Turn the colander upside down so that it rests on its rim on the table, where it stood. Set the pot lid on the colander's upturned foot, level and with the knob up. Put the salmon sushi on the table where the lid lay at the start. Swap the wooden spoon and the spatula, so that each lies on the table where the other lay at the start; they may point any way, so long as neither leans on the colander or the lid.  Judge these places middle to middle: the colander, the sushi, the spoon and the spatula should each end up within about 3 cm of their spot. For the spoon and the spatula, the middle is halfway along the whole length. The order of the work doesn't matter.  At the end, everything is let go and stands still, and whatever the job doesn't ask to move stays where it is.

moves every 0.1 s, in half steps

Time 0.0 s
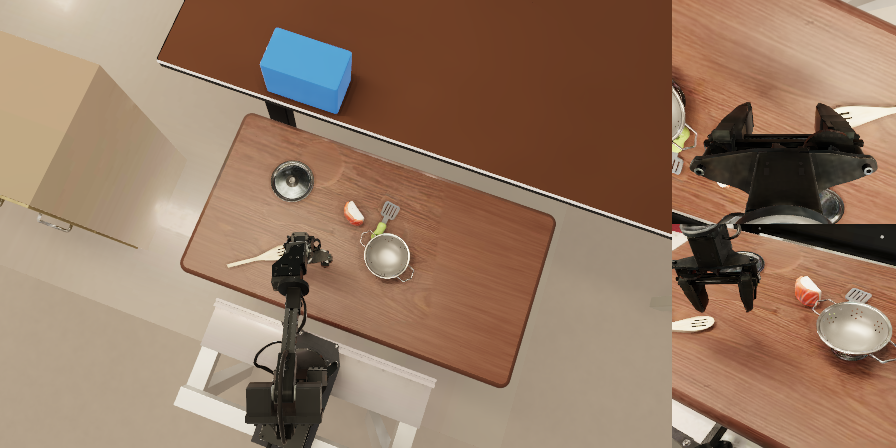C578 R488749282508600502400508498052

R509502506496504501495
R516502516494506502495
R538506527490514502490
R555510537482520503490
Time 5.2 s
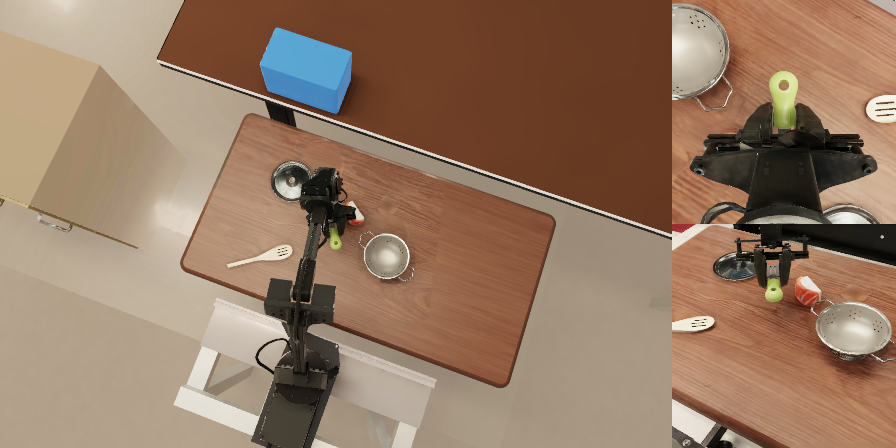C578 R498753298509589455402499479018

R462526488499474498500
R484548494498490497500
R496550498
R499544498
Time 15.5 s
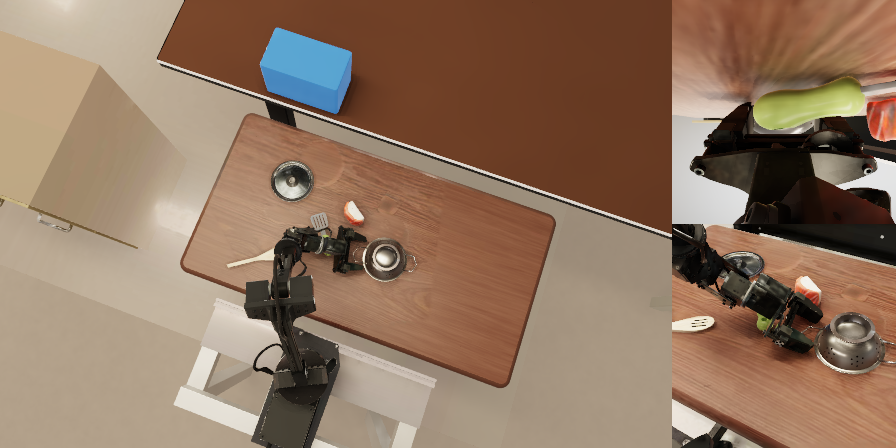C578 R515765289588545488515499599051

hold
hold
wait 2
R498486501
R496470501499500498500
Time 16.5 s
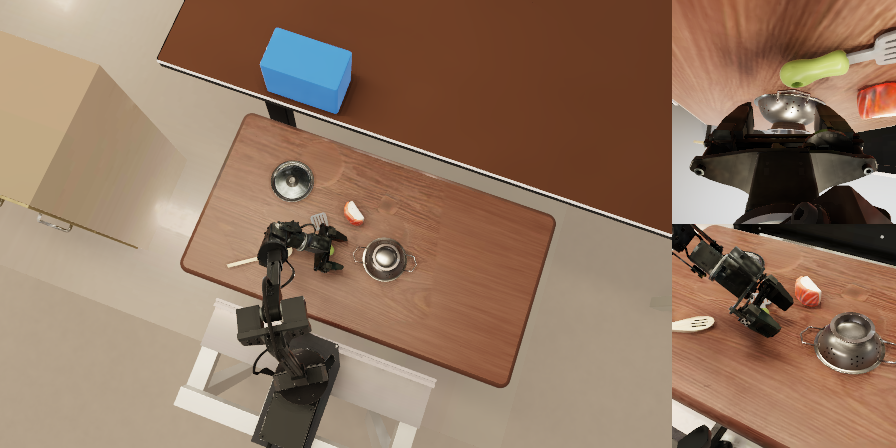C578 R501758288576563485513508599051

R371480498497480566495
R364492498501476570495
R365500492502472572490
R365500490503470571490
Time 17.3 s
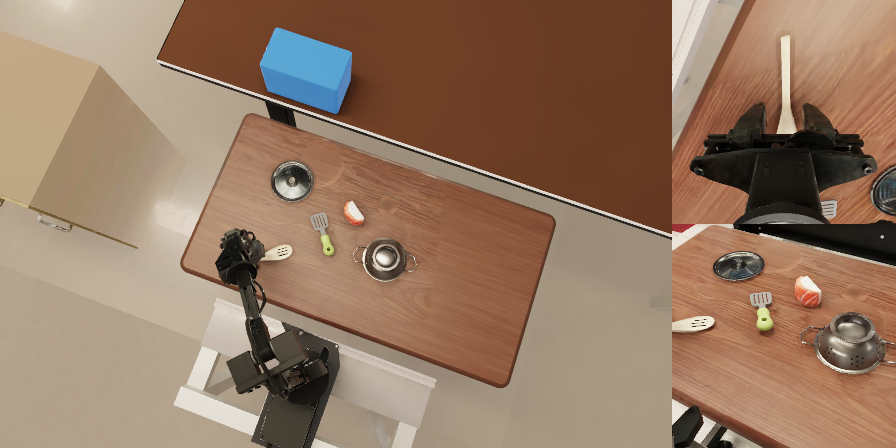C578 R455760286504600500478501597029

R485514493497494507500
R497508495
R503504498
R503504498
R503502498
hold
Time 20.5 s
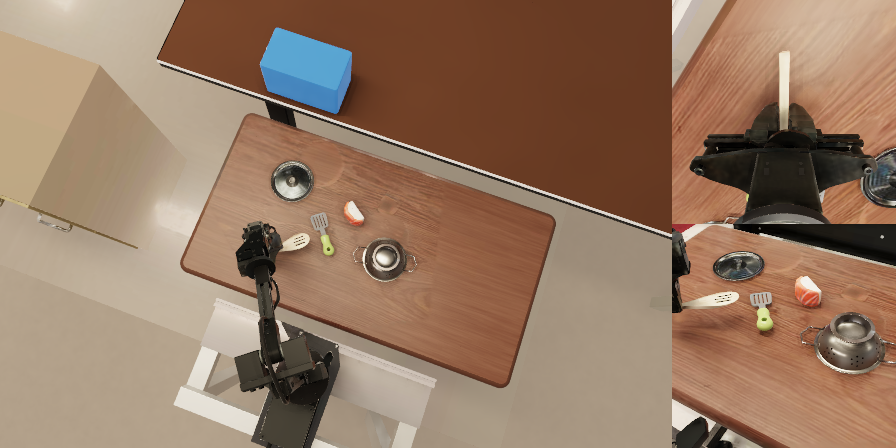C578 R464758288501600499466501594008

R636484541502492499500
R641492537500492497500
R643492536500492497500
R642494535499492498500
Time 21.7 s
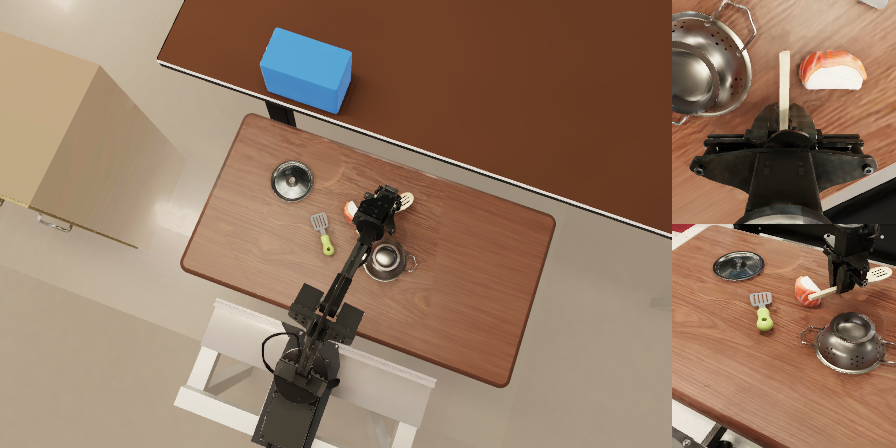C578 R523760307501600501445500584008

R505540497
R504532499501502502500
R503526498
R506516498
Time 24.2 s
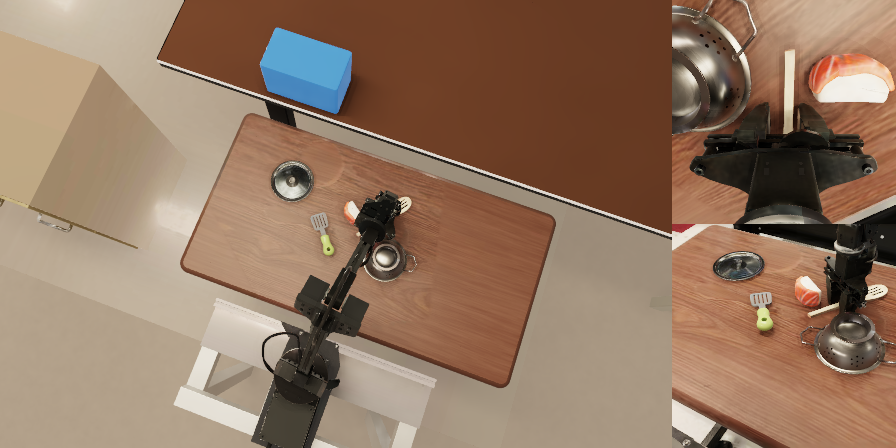C578 R524766306501600500445500583023

R495440503500494497500
R477438499499476498500
R458450493497458500500
R438474488496432498500
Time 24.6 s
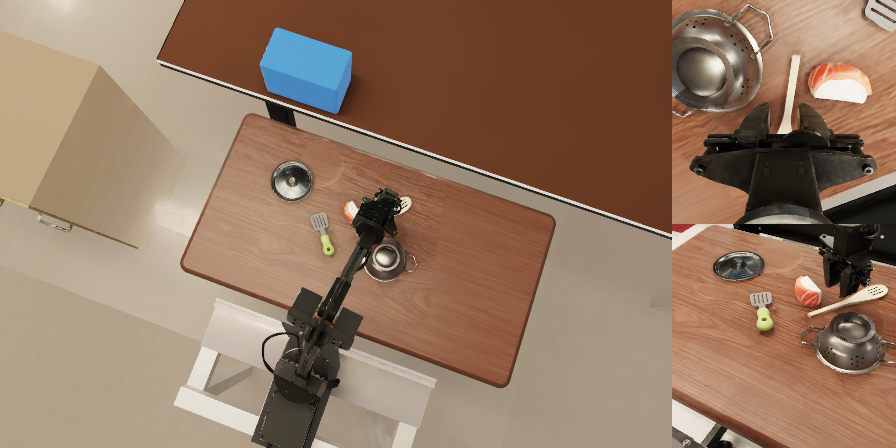C578 R521757304501600500430500572023

R419492486496410498500
R407504482494398499511
R401508481494392499511
R410508483496404498506
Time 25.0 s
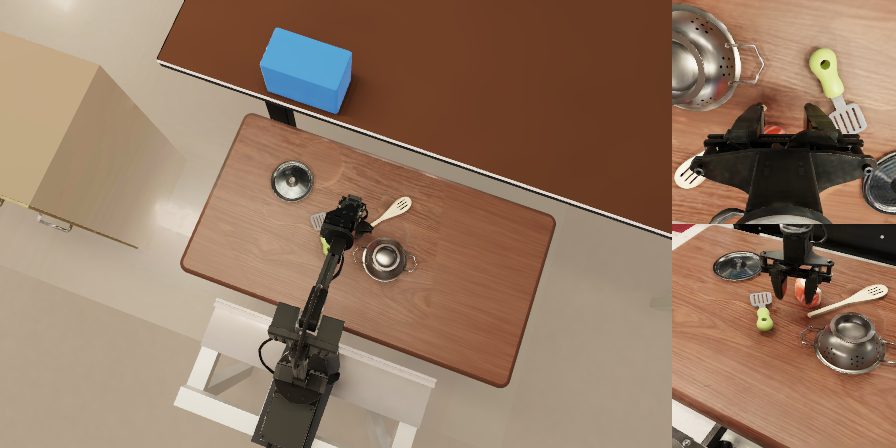C578 R505759299500600496400500510033

R419506486497416500500
R443502491497442500500
R461500496499464498500
R481498501502482499500
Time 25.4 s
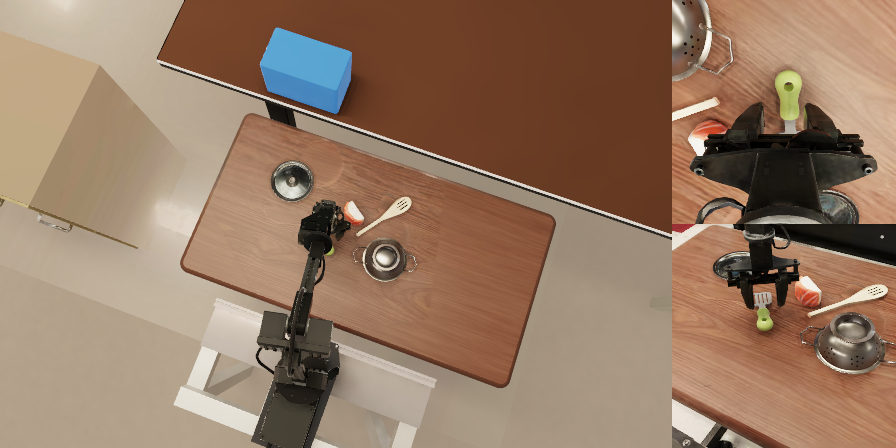C578 R496760296501600494403499475033

R490496502502492499500
R493494505
R493494505
R495494503
R494496502
R495498503
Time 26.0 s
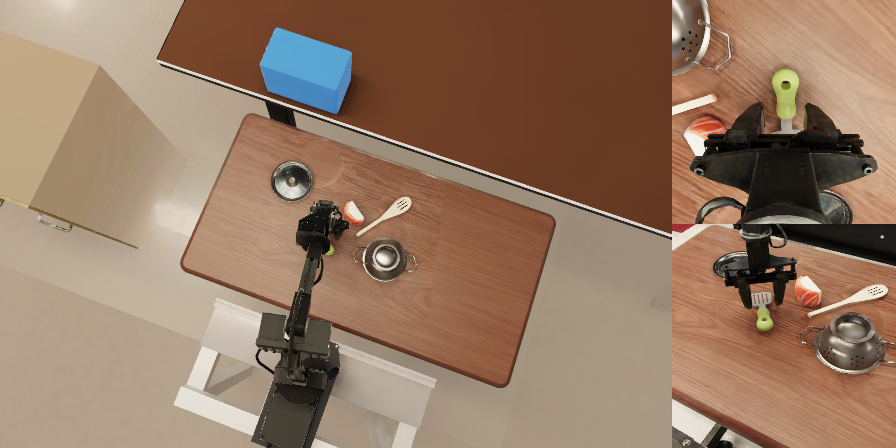C578 R495760297501600494404499473033

R495498503
hold
hold
hold
R500510497498500501500
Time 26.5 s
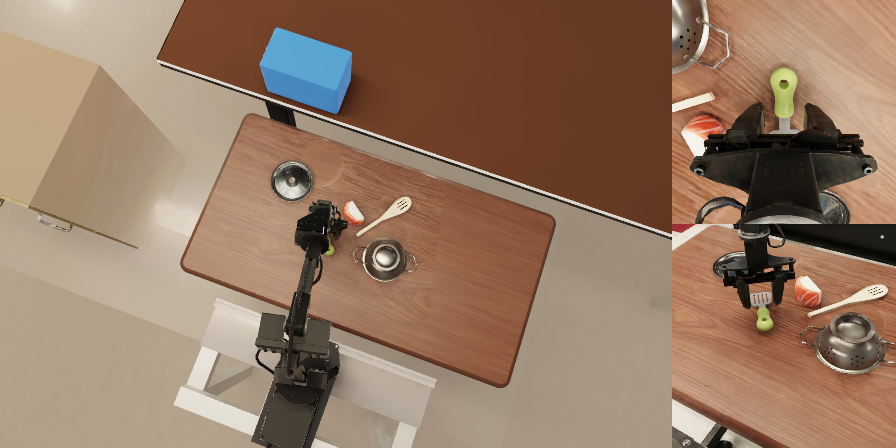C578 R495760297501600494404500472033

R498522497
R498534497497502502500
R498544494
R498536494
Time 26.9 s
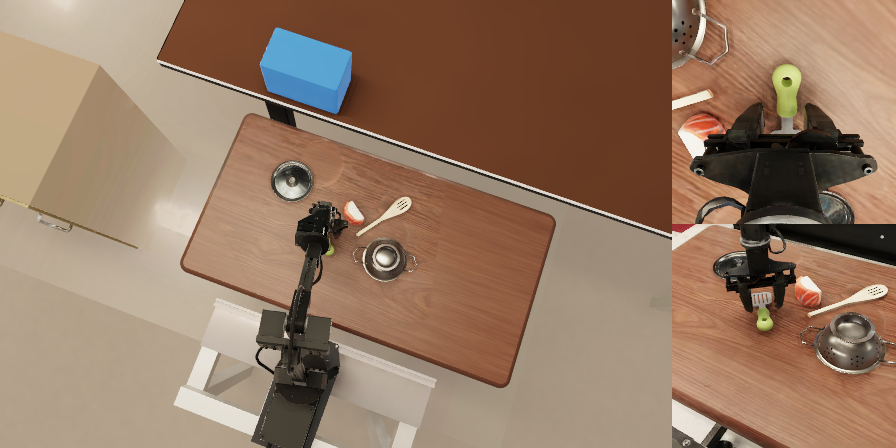C578 R495763298502600497404501472033

R499530491
R498518494497502502495
R498514494497502502495
R500508497498502501490
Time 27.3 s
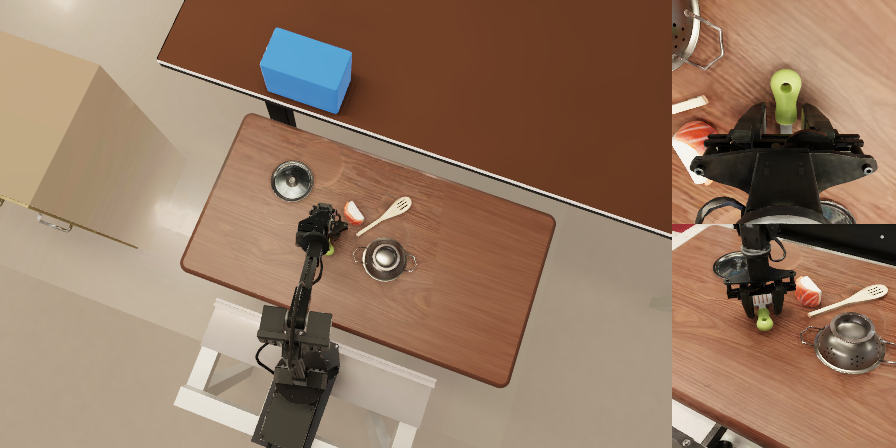C578 R495765297502600497404501472027

R499508496497500502490
R499508496497502502490
R499508496497500502490
R500506497498502501491
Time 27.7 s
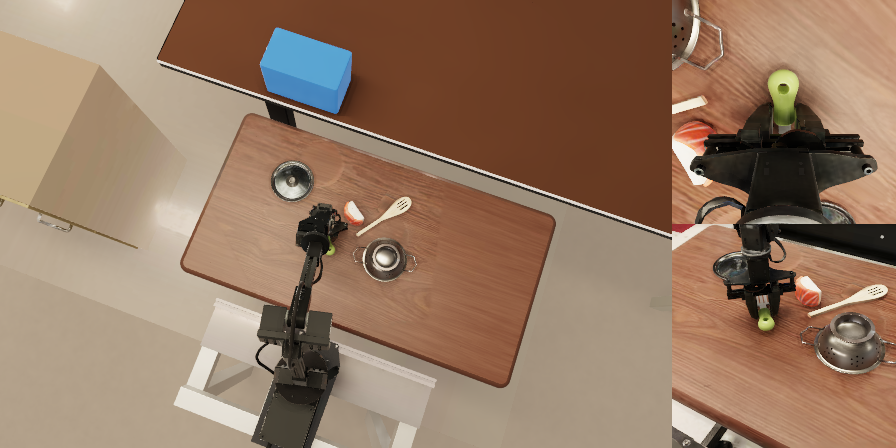C578 R495766297502600497404501472018

R500504497497502500492
R500504497498500501495
R500504497498500501495
R499502498498502501505
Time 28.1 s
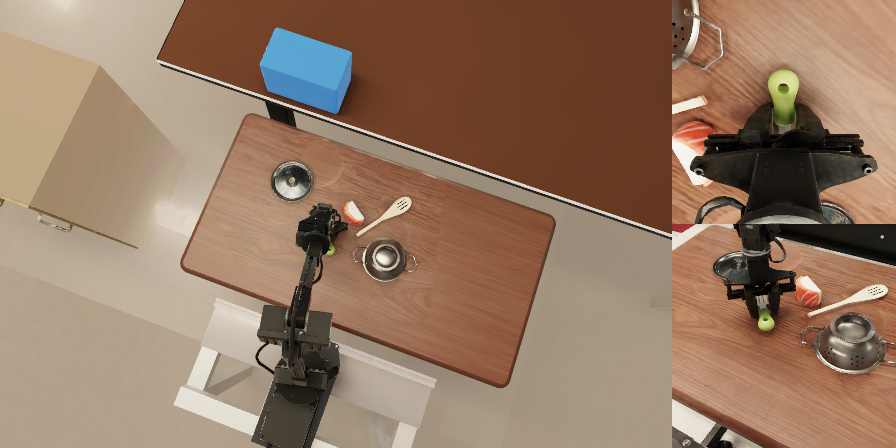C578 R495766297502600497404501471018

hold
R498486504502500499500
R499472506502498499500
R481460494502490499500
R465450481500484500500
R428456475502470499500
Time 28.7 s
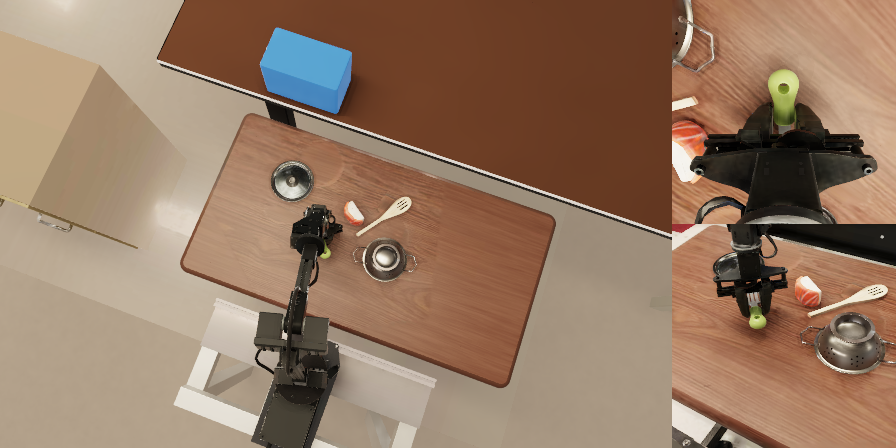C578 R491762294502600493406499466018

R404466467504458499500
R383480462506452501500
R376486463506450501500
R394498467504458502500
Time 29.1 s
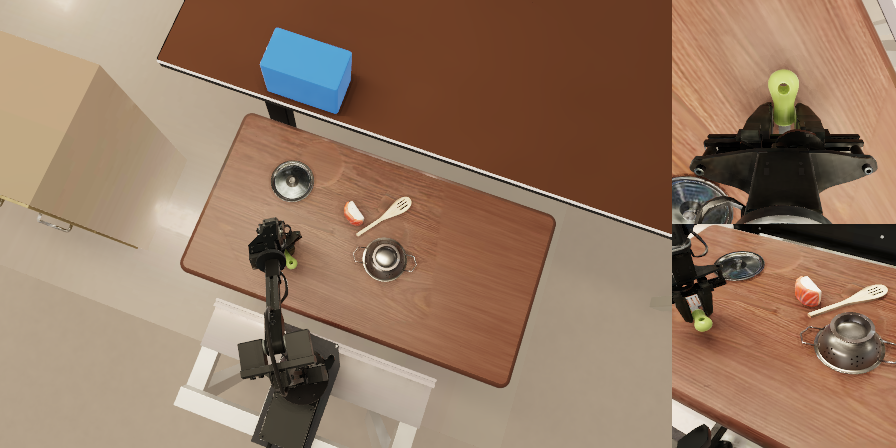C578 R473760288504600493419499442018

R415508469503466500500
R450518481503480500500
R473524492503488500500
R490522500
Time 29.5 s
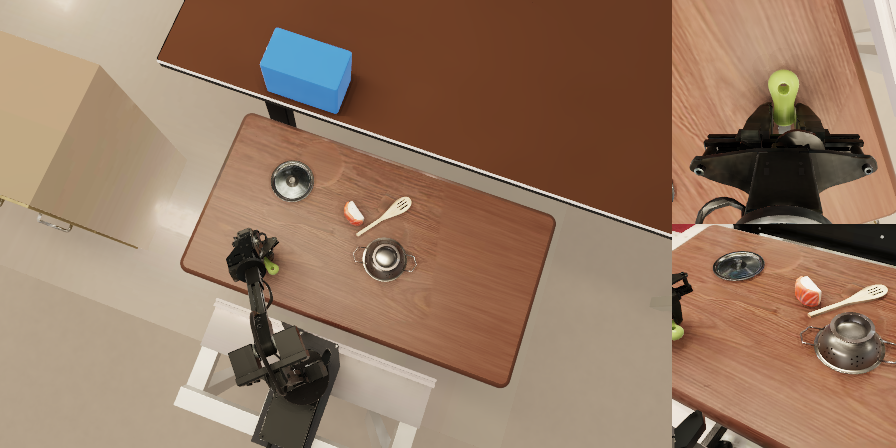C578 R462763284504600496429500429018

R494520499
R496512501
R496504501
R497502502501502502517
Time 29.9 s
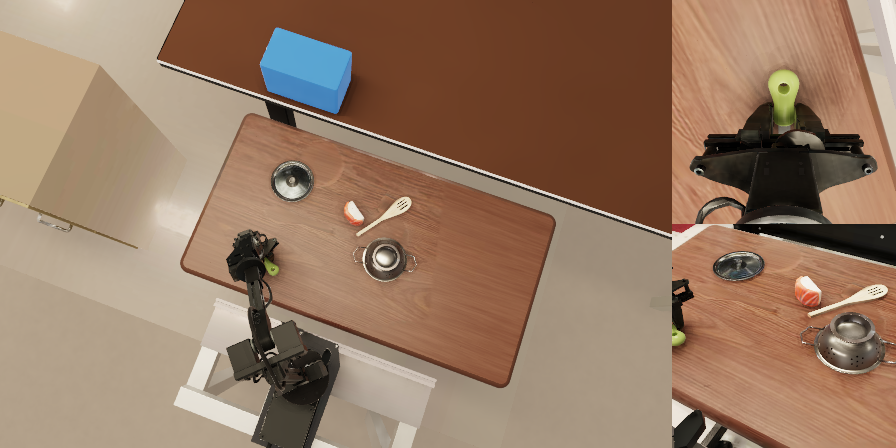C578 R462766284504600496430500429020

R497502502501502502517
R496500501501500502511
R494496502
R497496502
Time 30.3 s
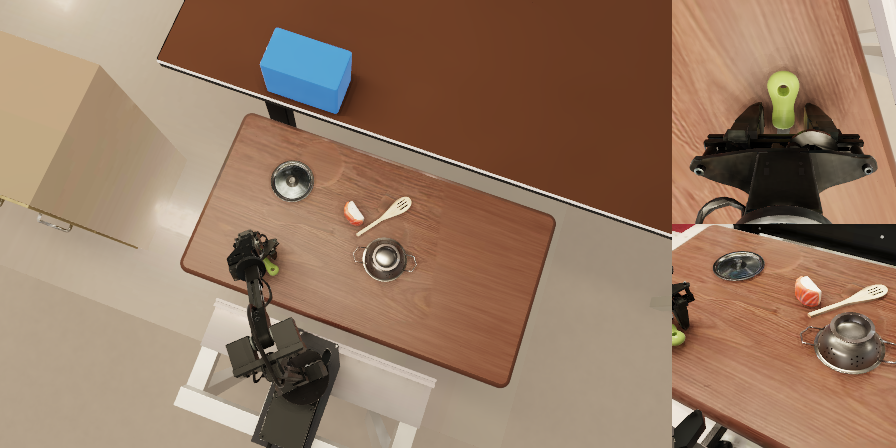C578 R462767284504600496430500429033

R497496502
R497496502
R498498501
R498498501
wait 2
R498486504
R497472510503500500500
R506460523503506500500
R515450536503512500500
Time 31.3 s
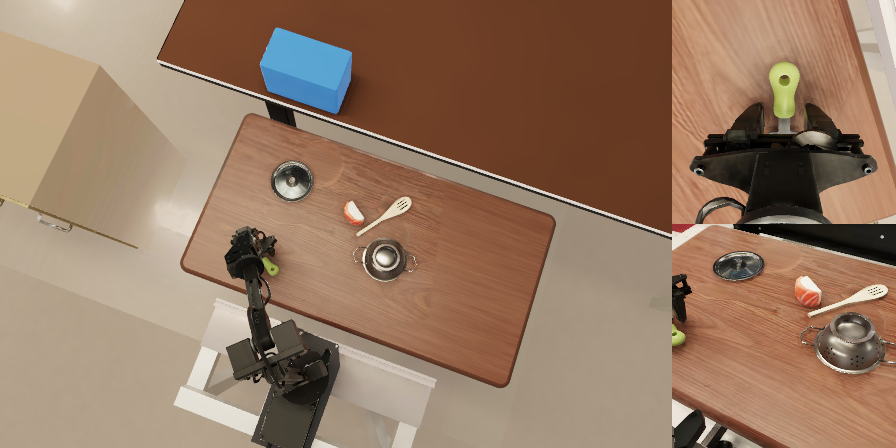C578 R461763286504600496429500429033

R527462562503520500500
R533476582501528502500
R544488601501534502500
R550498609500536500500
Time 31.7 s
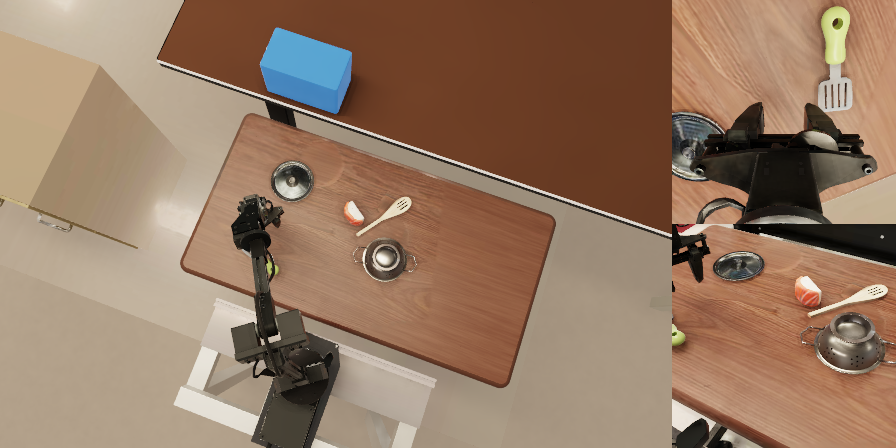C578 R465756303501600501419502441033

R552500612501536502500
R552502612500536503500
R546510600500532503505
R543520585500528503500
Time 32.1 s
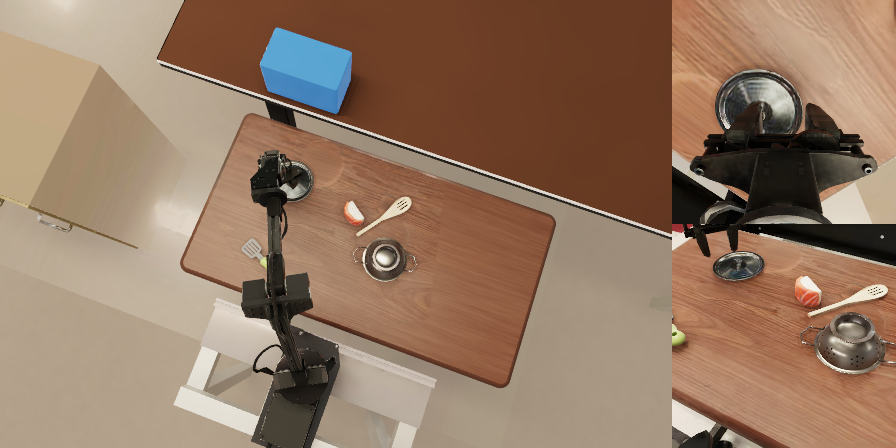C578 R472755325500600504408501460036

R531520554498520501500
R523516533497512500500
R516510513497508500500
R512504504
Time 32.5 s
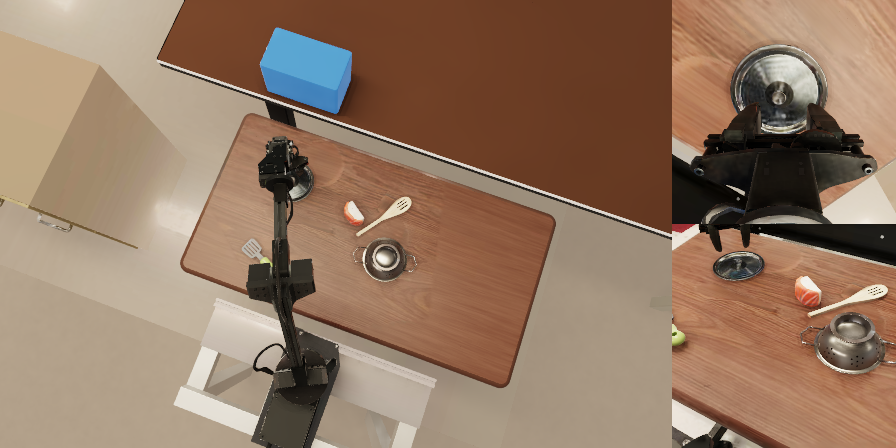C578 R474758331499600504406501466038

R512502499
R512504499
R512504499
R510504498
R510500500
R506500501
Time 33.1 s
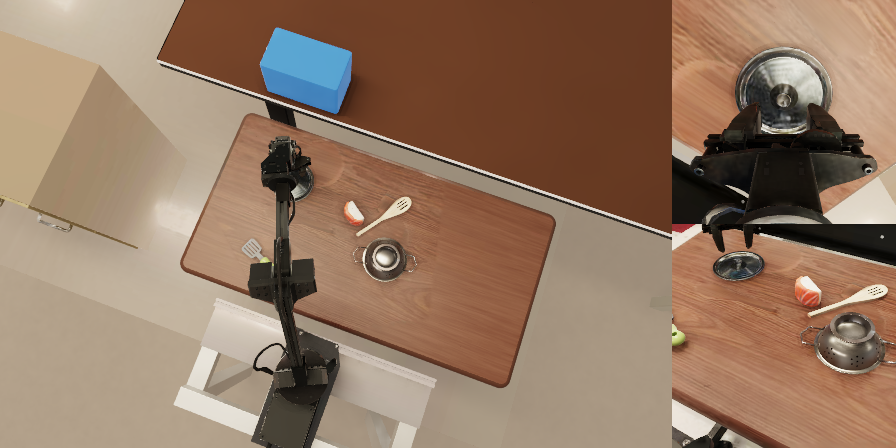C578 R476758331499600504406501467038

hold
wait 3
R500510497
R500522497500498500500
R502534499500496500500
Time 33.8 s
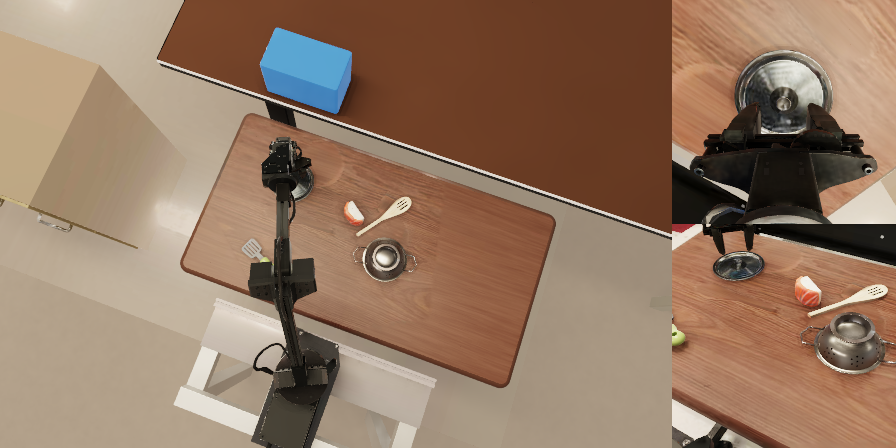C578 R476760331500600503405500468038

R502544499
R500534500
R500526500
R498514501501498502495
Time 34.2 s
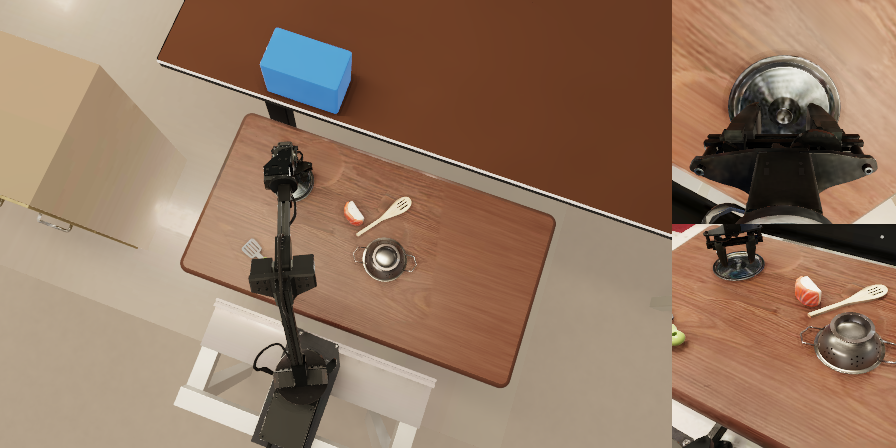C578 R476765330500600502405500468037

R498506501500496500495
R498504501500498500490
R498502501503498500490
R500502500503498500490
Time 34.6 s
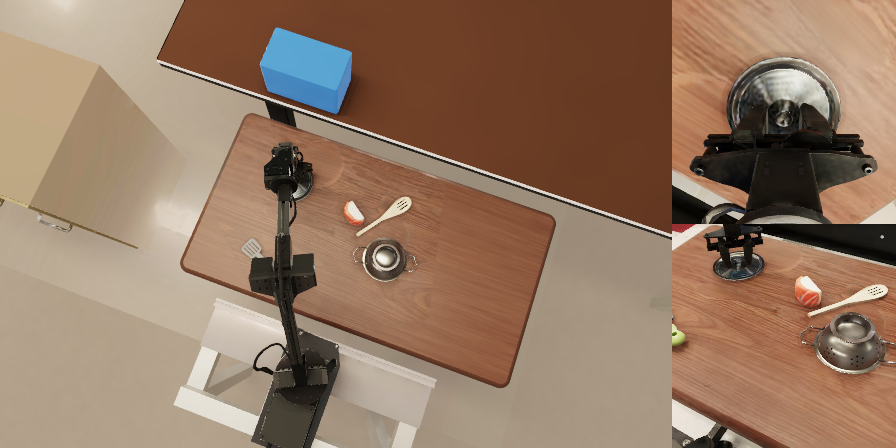C578 R476766330500600501405500468024

R500500503503498500490
R498500501500498500490
R500500500500498500491
R498500501500498500492
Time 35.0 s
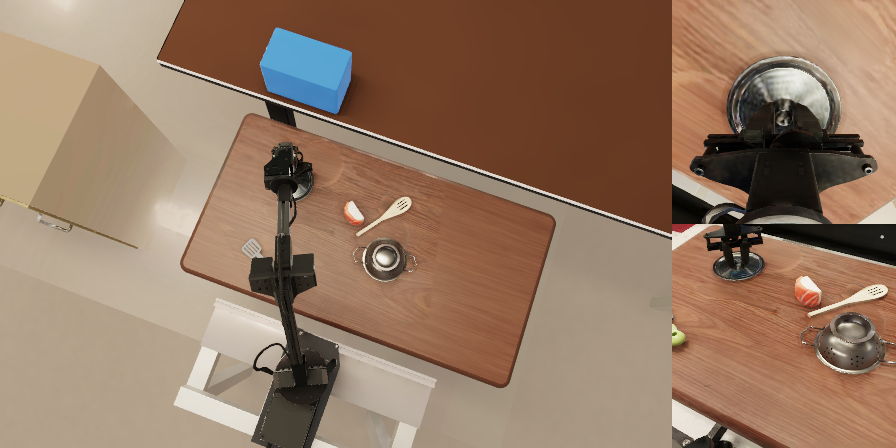C578 R476766330499600502405500467015

R501500502500500500493
R500502500500500500495
R501480502503500500495
R502460506504500499505
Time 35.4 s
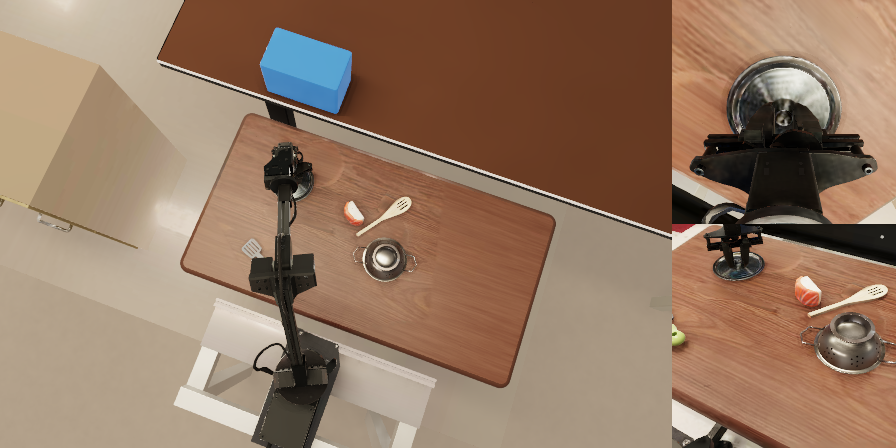C578 R476766330499600501406500467014

R520448486502500499500
R538448464498502497500
R569444444500508497500
R591454431503512498500
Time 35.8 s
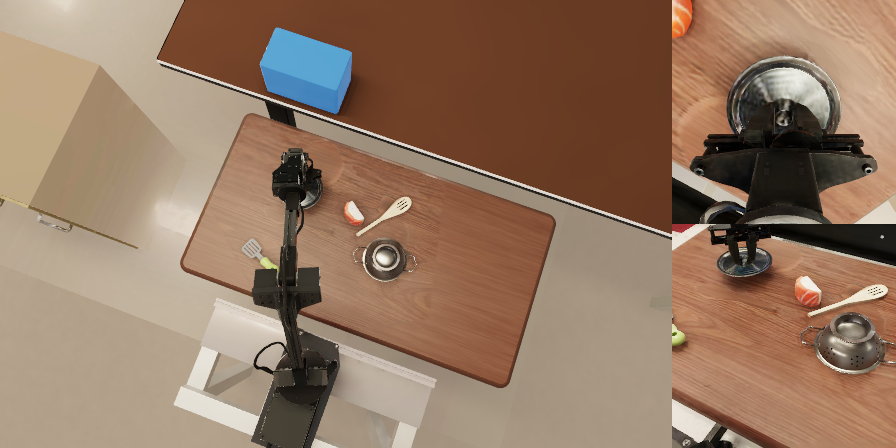C578 R483759322499600499405499469014

R603462420504514499500
R611466415506516498500
R614468412503516498500
R613472411503516498500
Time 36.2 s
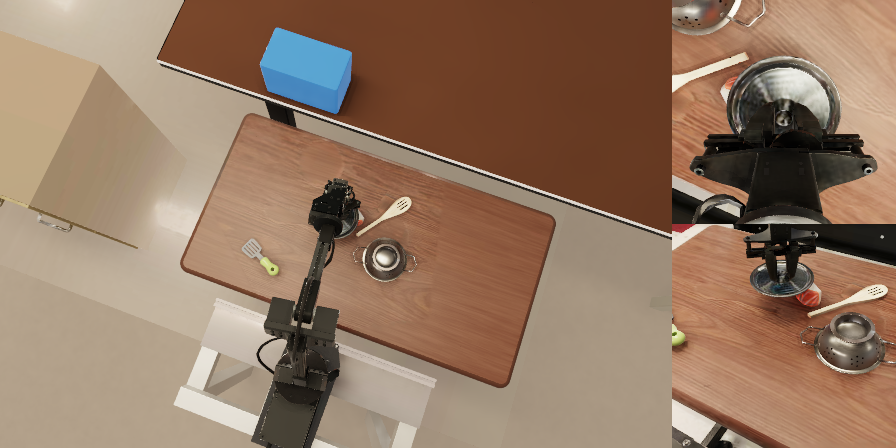C578 R501755307498600500403498475014

R612472409502516496500
R611472407500516497500
R597480422500514497500
R583488434502514496500
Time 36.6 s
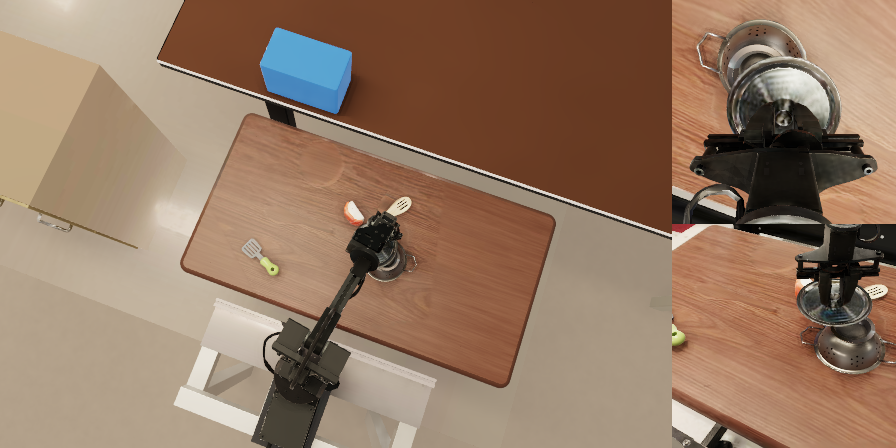C578 R522752290499600501401499484014

R549510458500508500500
R528528473498506501500
R510530490
R502526496
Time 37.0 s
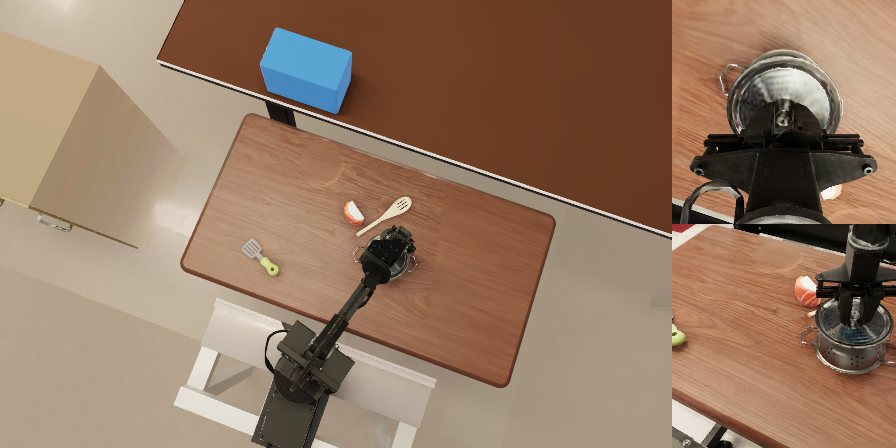C578 R527754286499600502401500487014

R500518500
R499512498
R500506497500502500519
R500502500500500500519
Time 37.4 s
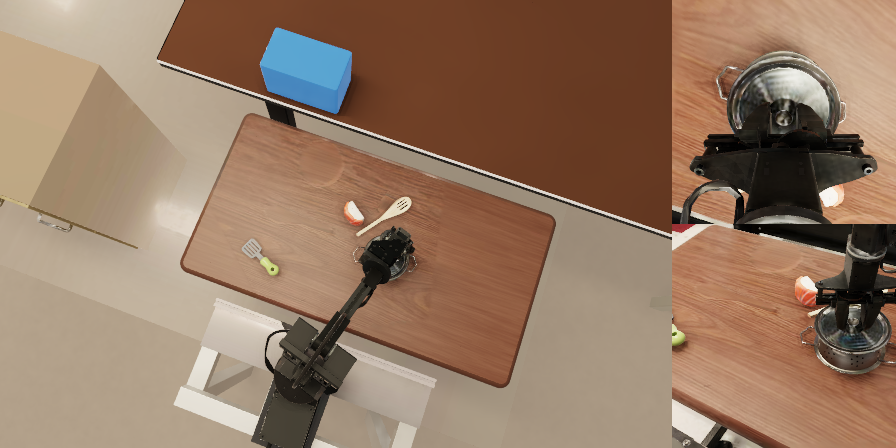C578 R527756286499600502401500487025

R502502499500500500512
R502500499
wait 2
R500486503500498497500
R500468507
R483460524502490499500
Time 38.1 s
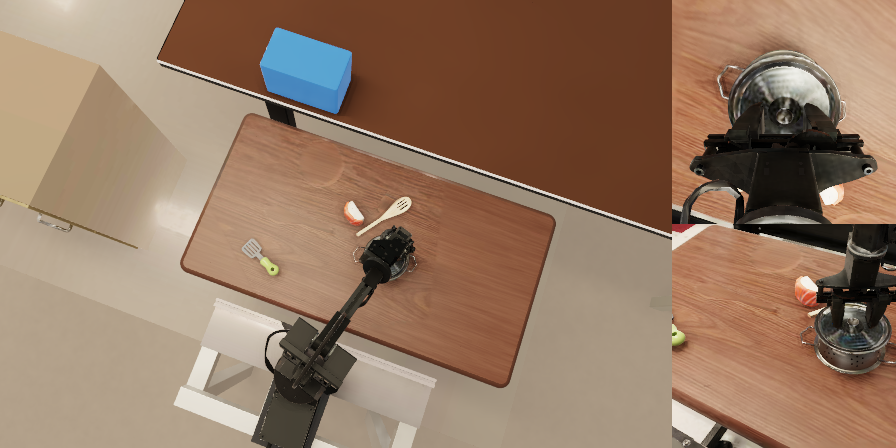C578 R528755286499600502401499487032

R470458541502480499500
R447482567500468500518
R424506590500456503518
R420522598501452502510
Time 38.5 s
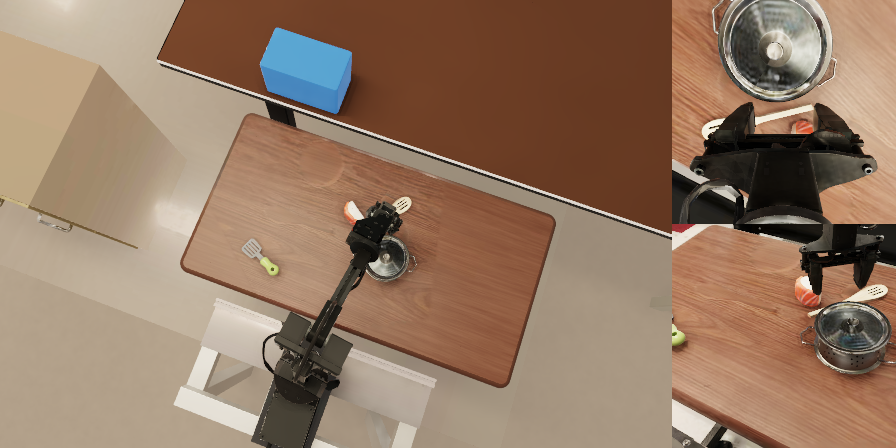C578 R520752299500600504406502467049

R425542592499454498500
R444534566500468500500
R459522543500478500500
R479508522500490500500
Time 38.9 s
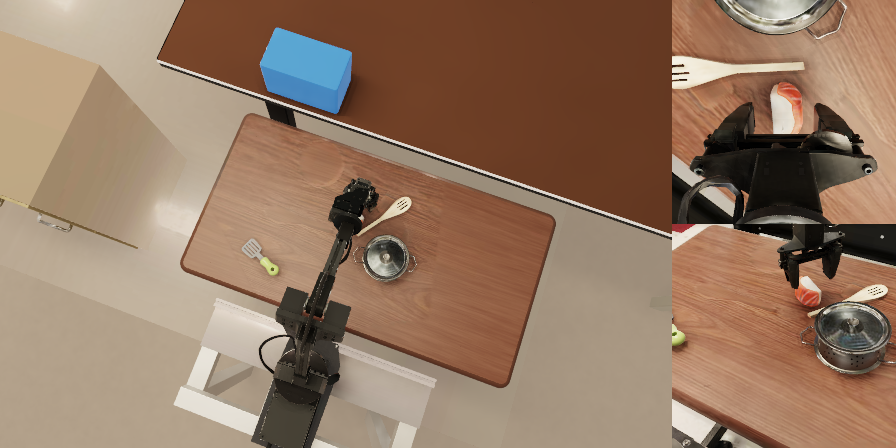C578 R512757309500600502414501449049

R488502511
R492498506
R492498506
R492498506
R492498506
R495498503
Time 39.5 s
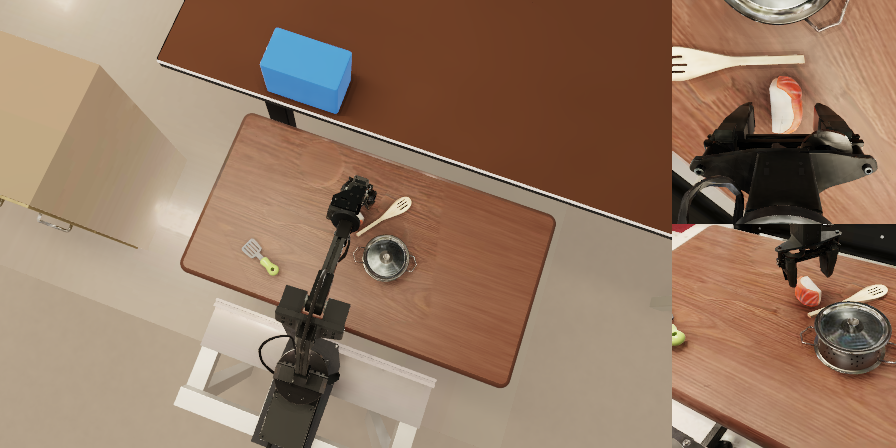C578 R511758310500600502414501448049

hold
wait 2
R497510495
R496522491496500501500
R497534492
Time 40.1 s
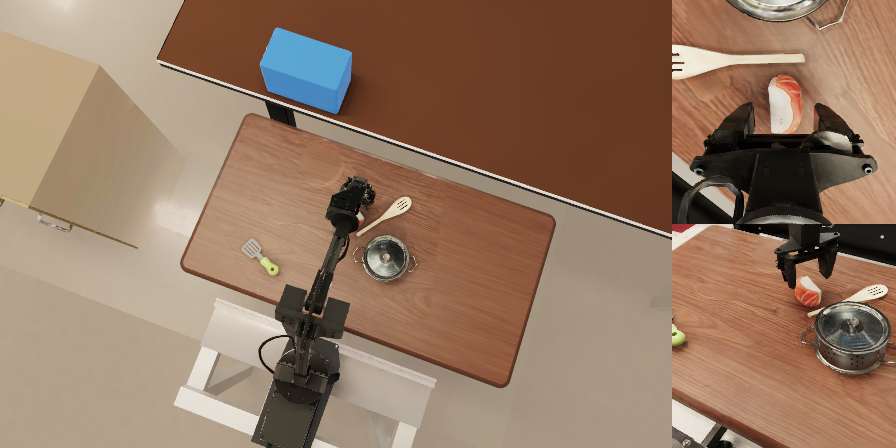C578 R510759311500600503415501448049

R497542495
R498536494
R498526497
R500514497500500500495
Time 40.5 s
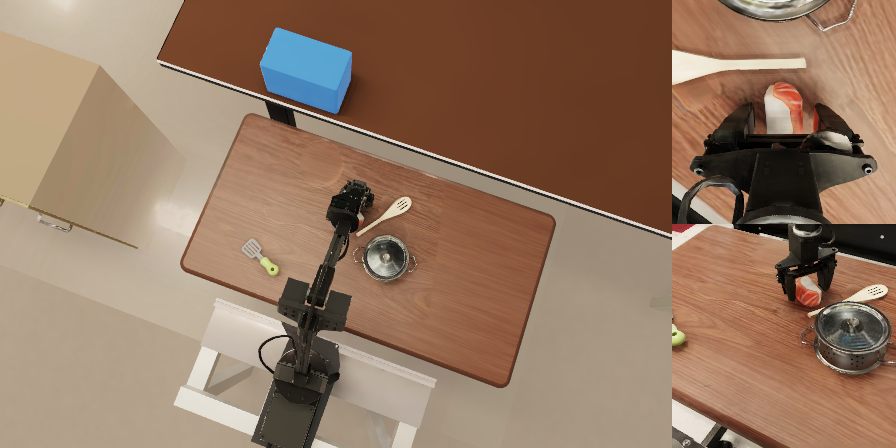C578 R510765310500600502415501448049

R498508497501500502495
R498504497500500503490
R500502497498500501490
R501502494497500500490
